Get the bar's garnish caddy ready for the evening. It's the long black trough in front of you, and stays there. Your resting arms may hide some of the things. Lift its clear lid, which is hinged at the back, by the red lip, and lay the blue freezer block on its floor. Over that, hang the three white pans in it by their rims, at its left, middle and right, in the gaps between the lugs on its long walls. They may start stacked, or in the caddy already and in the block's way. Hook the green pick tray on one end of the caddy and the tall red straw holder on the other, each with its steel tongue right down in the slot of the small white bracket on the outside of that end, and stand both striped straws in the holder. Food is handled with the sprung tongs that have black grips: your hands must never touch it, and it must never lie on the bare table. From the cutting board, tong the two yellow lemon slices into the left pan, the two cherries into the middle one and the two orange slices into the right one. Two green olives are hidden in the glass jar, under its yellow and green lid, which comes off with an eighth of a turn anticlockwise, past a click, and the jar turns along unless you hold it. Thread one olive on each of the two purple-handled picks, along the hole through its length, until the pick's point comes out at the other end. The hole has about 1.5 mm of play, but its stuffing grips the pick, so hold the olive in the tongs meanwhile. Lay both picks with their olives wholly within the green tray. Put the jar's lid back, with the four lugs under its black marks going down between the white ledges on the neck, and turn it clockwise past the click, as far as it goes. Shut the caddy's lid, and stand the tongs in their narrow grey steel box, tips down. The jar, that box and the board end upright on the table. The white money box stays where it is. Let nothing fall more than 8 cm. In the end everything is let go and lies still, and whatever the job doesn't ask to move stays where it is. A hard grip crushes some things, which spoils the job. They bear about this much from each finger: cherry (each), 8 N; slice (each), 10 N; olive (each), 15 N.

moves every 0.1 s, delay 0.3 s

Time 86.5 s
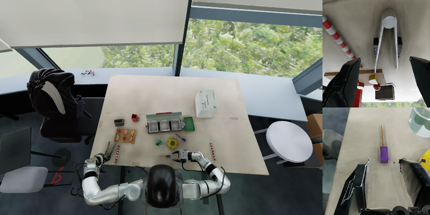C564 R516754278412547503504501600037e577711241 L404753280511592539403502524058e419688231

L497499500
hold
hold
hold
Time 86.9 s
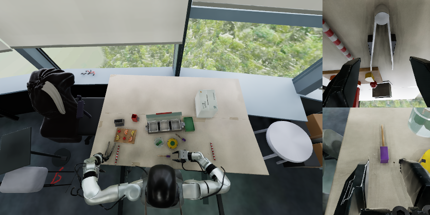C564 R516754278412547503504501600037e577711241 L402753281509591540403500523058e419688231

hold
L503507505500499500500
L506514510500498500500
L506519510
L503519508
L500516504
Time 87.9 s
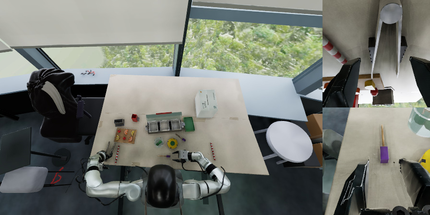C564 R516754278412547503504501600037e577711241 L404759286509591540402500522058e420688239

L499503498
L499502498500499500463
L499502498499499500463
L499502498499500500478
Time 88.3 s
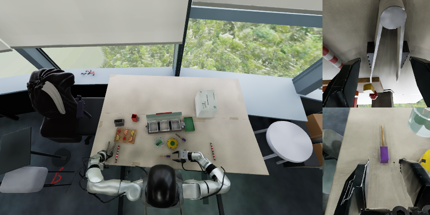C564 R516754278412547503504501600037e577711241 L404761287509591541402500521058e420688242

L499502497499500500494
L499502497
L499502497
L499502497
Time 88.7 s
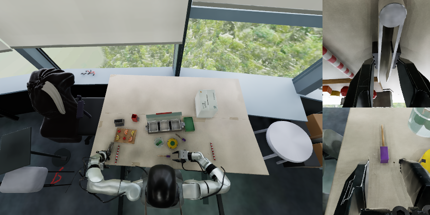C564 R516754278412547503504501600037e577711241 L404761287509591541402500521025e420688242

L499488497498499500506
L499473497
L501476501
L503488503499504502500
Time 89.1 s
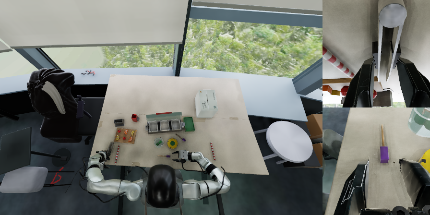C564 R516754278412547503504501600037e577711241 L404761287509591541402500521025e420688241

L505494508502504501500
L504495507503503500500
L502496506502502500500
L502496507
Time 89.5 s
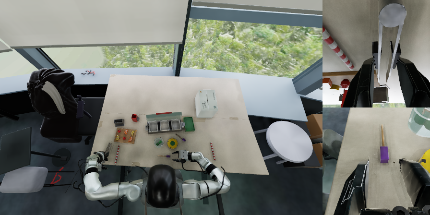C564 R516754278412547503504501600037e577711241 L403756285508592539402501518025e419688235

L502497506
L501497504
L500498502
hold
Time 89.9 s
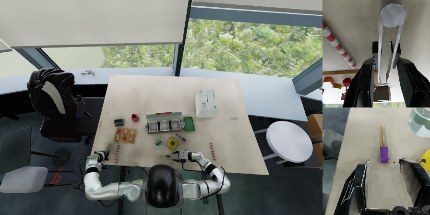C564 R516754278412547503504501600037e577711241 L404755285508592539402501520025e419688235

hold
hold
hold
L501498504503493496500
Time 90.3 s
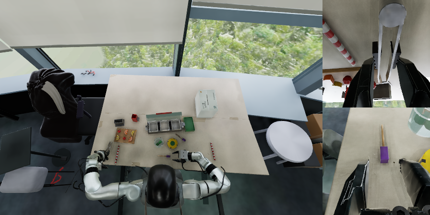C564 R516754278412547503504501600037e577711241 L404755286509591540402500520025e419688235

L502496507507486492500
L504495510509481488500
L504495509508481487500
L506495510508482487500
L505495509508481487500
L505496509507481486500
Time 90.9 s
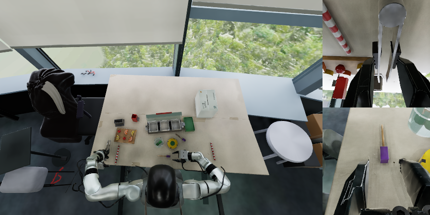C564 R516754278412547503504501600037e577711241 L404753289510587549400508506025e419689234

L507496510507482486500
L506496509507482486500
L506496508507482485500
L506495509508482485500
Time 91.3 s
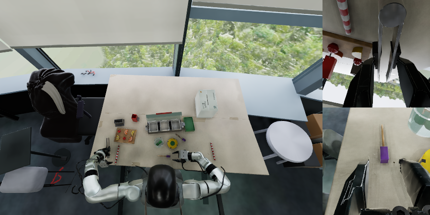C564 R516754278412547503504501600037e577711241 L405751293510580559404523485025e419690232

L505495510508482485500
L506495509507482484500
L506495509507483484500
L506496508507483484500
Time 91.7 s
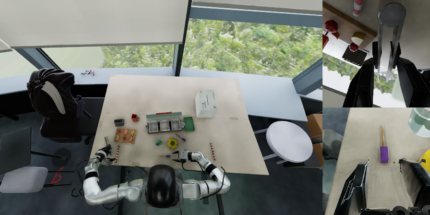C564 R516754278412547503504501600037e577711241 L406749295508573568414540467025e419692230

L505496509507483484500
L505496509507483484500
L506495508507484483500
L506495509507484483500
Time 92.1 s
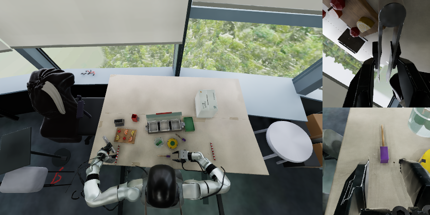C564 R516754278412547503504501600037e577711241 L407748298505566575431557454025e419695227

L506494510507484483500
L506494511506484483500
L506494511506485482500
L507493513506486482500
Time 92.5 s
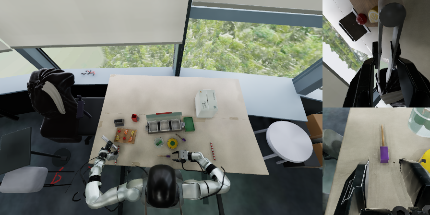C564 R516754278412547503504501600037e577711241 L408746301500559581454572448025e419698225

L507493513505486482500
L508492514505486481500
L508492514505487480500
L508491515505487480500
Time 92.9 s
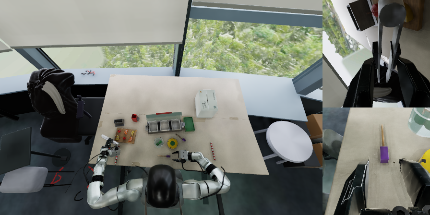C564 R516754278412547503504501600037e577711241 L409744305495553585480582447025e419702225

L508492515504488480500
L508491516504488480500
L508491517504488480500
L508491517504488480500
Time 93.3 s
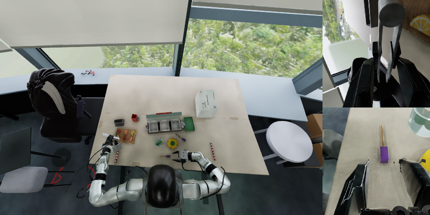C564 R516754278412547503504501600037e577711241 L410741310492549587509587451025e419705227

L509491516504489480500
L508492514504489480500
L508492514504490480500
L508492513504490480500
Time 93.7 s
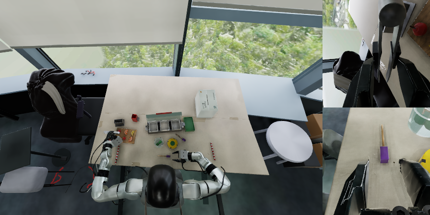C564 R516754278412547503504501600037e577711241 L411738316489547588537584460025e419709231

L508492513504491480500
L507492511503491480500
L506491511504491481500
L504492510504490481500
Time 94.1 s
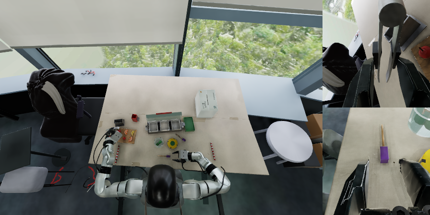C564 R516754278412547503504501600037e577711241 L413736321487546588562573471025e420713236

L503491509505490480500
L503491508505491480500
L502490508505491480500
L502489508505492480500
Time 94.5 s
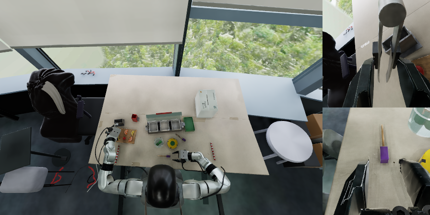C564 R516754278412547503504501600037e577711241 L415735325488547588582555482025e422717241

L502488507506492480500
L502489506506492480500
L503488507506492481500
L503488507506491481500
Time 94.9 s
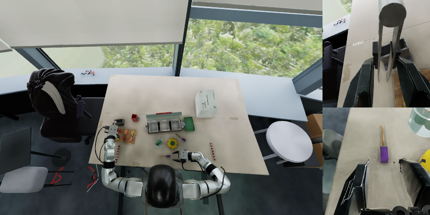C564 R516754278412547503504501600037e577711241 L416734327489547588595532494025e425721246

L503488507506491481500
L502490504504495488500e503500508
L501490502503499496500e498496502
L502491502
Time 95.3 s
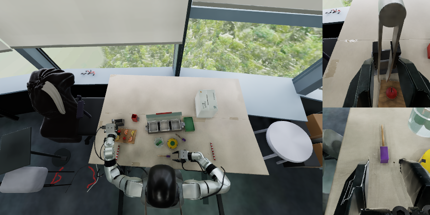C564 R516754278412547503504501600037e577711241 L416733330490546588600507507025e428724250

L504490503503502501500
L503490503503502502500
L503490503503502502500
L503491503502502502500
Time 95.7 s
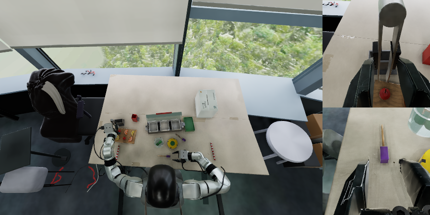C564 R516754278412547503504501600037e577711241 L416733330491546588599498512025e429725251

L503494502
L502496501
hold
hold
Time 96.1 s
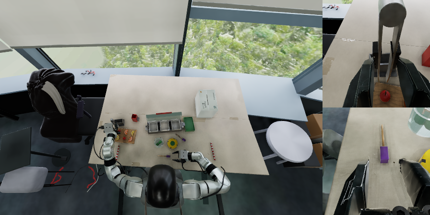C564 R516754278412547503504501600037e577711241 L416731330491545589599499511025e428725251

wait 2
L499500512
L497500523
L494503530
L492508530
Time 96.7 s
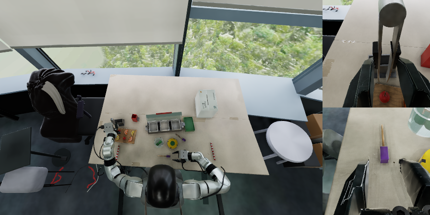C564 R516754278412547503504501600037e577711241 L417730331492544589600499510025e428724253

L494510519
L495511507
L497510500
L499508500
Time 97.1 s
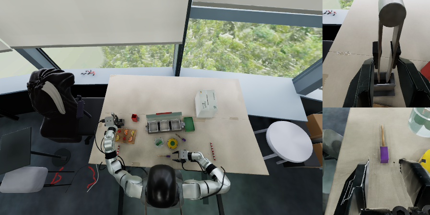C564 R516754278412547503504501600037e577711241 L417729341493543590600498509025e430720259

L500511500
L500512500
L499517501
L499519501
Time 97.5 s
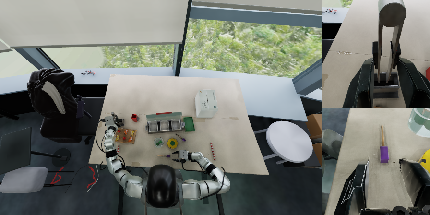C564 R516754278412547503504501600037e577711241 L416732342492544589600499510025e430720260

L499519500
L500512500
L500510501
L500510501
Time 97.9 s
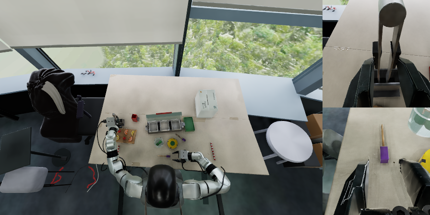C564 R516754278412547503504501600037e577711241 L416738342492544589600499510025e431722259

L500511500
L500511500
L500510500
L500511500
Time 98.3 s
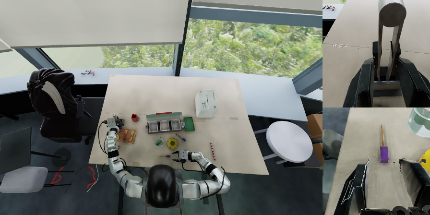C564 R516754278412547503504501600037e577711241 L416741342492544589599499510025e432724259

L500509500
L500506500
L500504500
L500503500
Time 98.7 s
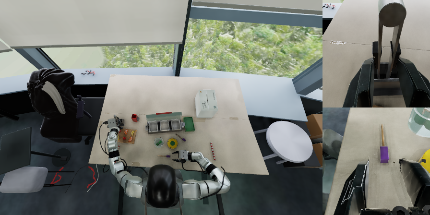C564 R516754278412547503504501600037e577711241 L416744342491544589599499510025e432725259

L500503500
L500502500
hold
hold
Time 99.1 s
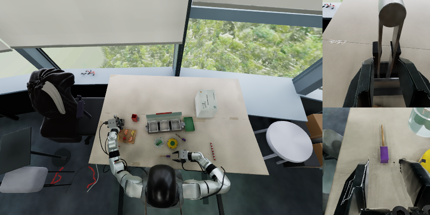C564 R516754278412547503504501600037e577711241 L416744342491544589599499510025e433725259

hold
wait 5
L501501499500500500527
L501501499500499500527
L501501500500500499514
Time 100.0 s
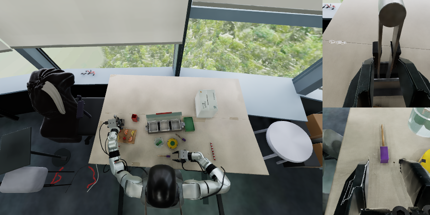C564 R516754278412547503504501600037e577711241 L416744342491544589600499510025e433725259

L500496501
L499495501
L499495501
L499496501
